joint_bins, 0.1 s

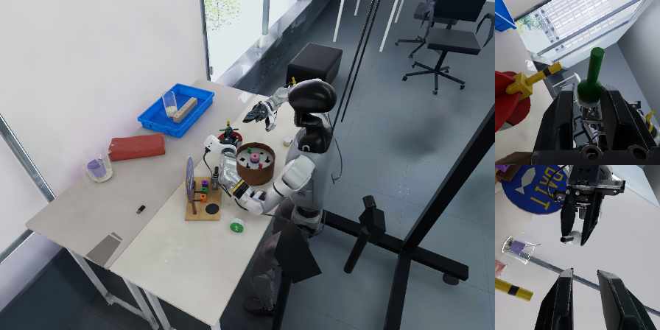R joints -60 -96 71 -3 -46 -31 -51, 284 -128 217, 41 91 -2, -41 20 89, 18. L joints -37 13 -2 0 -98 53 1, 326 -46 211, 41 -90 15, -46 -6 88, 18. Camera -102 813 966, 26 -66 -70, -93 -38 1

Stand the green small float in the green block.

127 127 129 128 138 119 137 55 126 122 135 122 127 136 151 0
